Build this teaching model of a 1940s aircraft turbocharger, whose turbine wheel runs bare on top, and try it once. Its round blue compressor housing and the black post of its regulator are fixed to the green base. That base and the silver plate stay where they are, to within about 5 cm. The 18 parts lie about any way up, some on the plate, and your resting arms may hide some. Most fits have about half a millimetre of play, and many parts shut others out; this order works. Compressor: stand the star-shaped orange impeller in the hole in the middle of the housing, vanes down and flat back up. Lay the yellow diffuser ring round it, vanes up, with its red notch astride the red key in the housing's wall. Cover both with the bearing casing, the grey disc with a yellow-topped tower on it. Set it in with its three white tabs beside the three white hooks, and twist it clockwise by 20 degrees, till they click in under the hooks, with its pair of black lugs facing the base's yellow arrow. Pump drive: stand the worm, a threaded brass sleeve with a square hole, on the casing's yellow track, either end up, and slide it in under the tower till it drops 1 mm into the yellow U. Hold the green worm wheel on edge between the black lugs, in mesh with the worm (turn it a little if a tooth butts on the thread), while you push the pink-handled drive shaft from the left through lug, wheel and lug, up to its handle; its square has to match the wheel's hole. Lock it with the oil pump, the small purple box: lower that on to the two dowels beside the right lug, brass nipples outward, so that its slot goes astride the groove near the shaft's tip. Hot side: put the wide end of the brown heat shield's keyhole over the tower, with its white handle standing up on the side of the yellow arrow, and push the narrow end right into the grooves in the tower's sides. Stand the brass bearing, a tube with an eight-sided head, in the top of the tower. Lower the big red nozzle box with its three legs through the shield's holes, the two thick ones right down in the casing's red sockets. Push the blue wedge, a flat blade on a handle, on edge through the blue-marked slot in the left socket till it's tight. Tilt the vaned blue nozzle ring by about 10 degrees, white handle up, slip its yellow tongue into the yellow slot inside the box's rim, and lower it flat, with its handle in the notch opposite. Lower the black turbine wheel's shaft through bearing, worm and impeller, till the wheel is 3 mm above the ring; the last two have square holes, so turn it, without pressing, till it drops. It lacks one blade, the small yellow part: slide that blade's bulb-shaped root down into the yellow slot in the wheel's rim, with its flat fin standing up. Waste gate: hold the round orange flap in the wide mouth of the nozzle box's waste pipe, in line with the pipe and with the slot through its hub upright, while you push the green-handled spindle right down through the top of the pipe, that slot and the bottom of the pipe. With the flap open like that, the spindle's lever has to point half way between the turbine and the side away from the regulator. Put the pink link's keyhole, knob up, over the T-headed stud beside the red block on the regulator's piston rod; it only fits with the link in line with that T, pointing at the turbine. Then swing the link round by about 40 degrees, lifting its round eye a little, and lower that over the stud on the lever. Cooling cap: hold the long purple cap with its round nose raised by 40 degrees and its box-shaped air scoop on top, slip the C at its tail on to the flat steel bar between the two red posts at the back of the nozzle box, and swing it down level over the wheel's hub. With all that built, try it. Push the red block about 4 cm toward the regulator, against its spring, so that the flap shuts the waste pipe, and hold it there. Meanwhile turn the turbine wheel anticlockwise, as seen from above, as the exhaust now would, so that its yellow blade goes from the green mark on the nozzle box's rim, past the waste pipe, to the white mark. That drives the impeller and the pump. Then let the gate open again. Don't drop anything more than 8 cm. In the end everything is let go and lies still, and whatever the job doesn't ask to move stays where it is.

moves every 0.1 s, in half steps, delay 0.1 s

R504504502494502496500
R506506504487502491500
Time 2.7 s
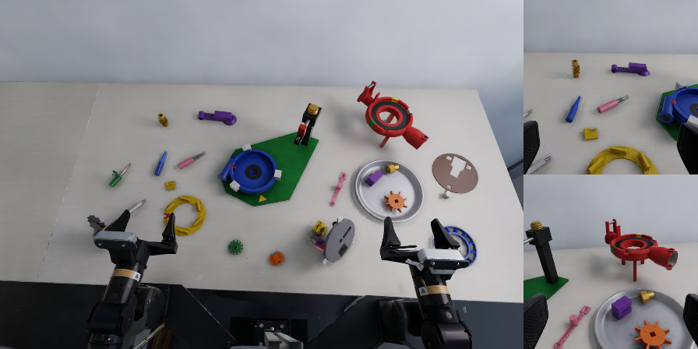C565 R582662296502515599600507497100 L436671301506529596600500494100

R513512511473504481500
R517512517462502472500
R514510527456498466492
R508510534454492465492
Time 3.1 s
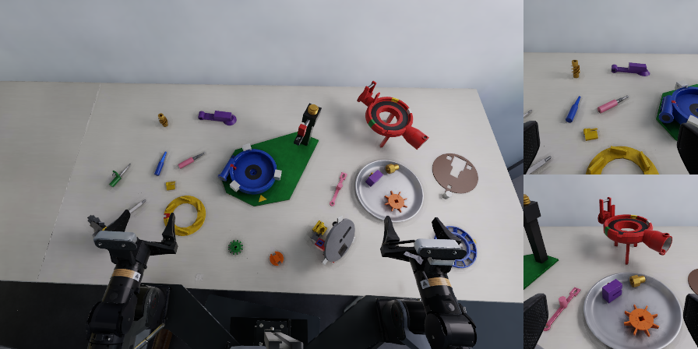C565 R584665298506533594600495496096 L436671301506529596600500494100

R520518535451498475493
R534526534449510485500
R530534538449504487495
R522536543449496487500
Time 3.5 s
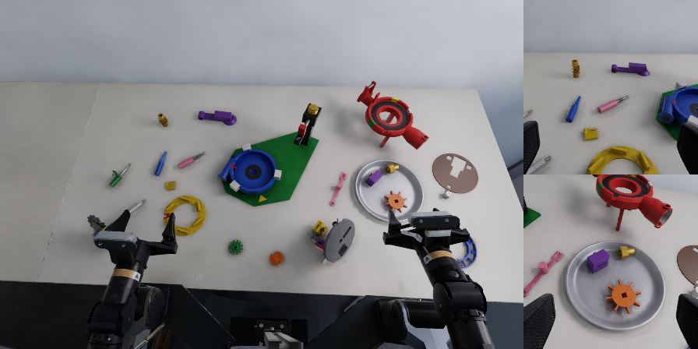C565 R588670304511559580599483498087 L436671301506529596600500494100

R519542545451488489500
R521548545452488495500
R523558545454486499500
R523562545454484503500
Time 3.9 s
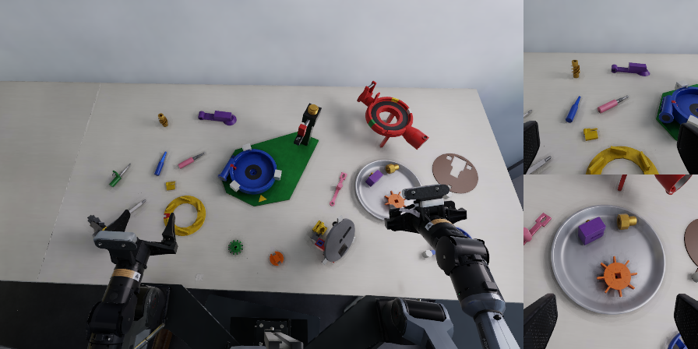C565 R591678312510579561597480510086 L436671301506529596600500494100

R522570543456484506500
R522578541458484508500
R520580535463484512500
R520580531465484514500
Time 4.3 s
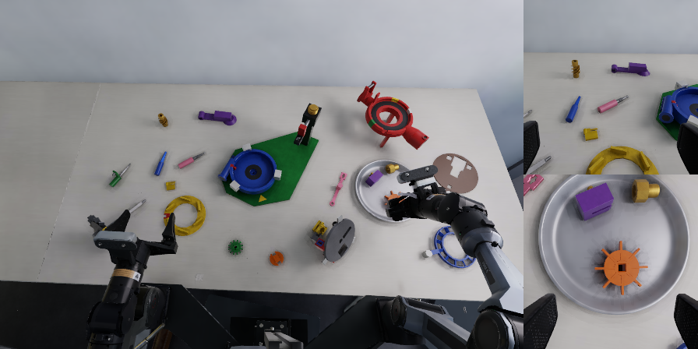C565 R595692318502592539597489523086 L436671301506529596600500494100

R517564525473492514500
R517548521482500509500
R511526511490504507500
R506510506496504502500
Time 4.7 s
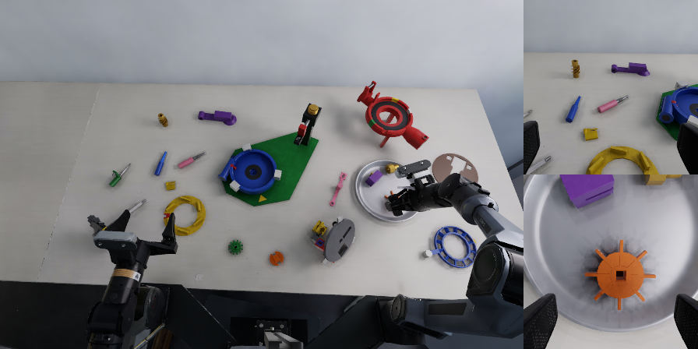C565 R598701322495596527596497526086 L436671301506529596600500494100

R504502504
R502500504
hold
hold
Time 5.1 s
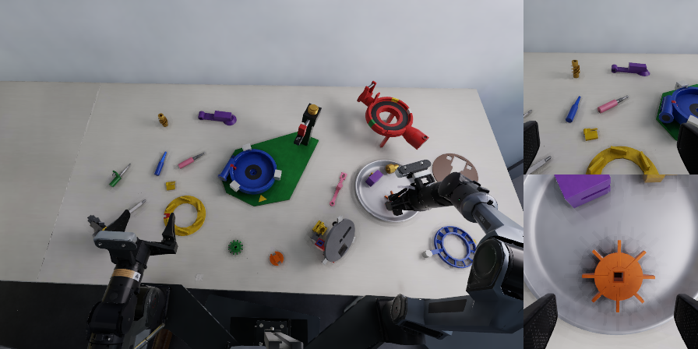C565 R598701322495596527597498526086 L436671301506529596600500494100

hold
hold
hold
hold
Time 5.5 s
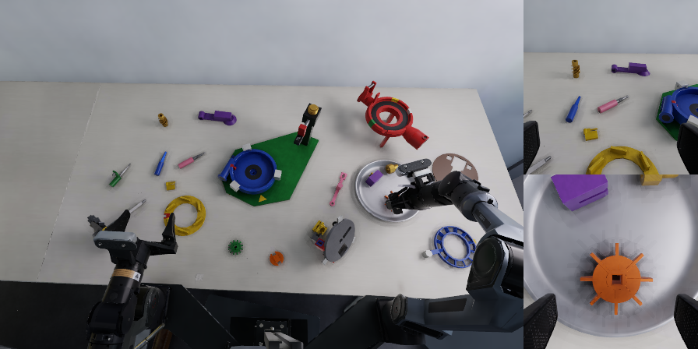C565 R598701323495596527597498525086 L436671301506529596600500494100

hold
R505516512
R507530522504502500500
R503546526
R502552530506500498500
R497546518502500500500
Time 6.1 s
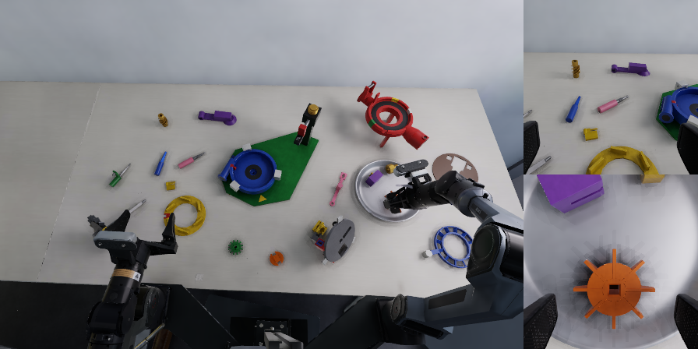C565 R599708325495596527597499524086 L436671301506529596600500494100

R492534504498500502500
R492518500
R494508500
R496502502
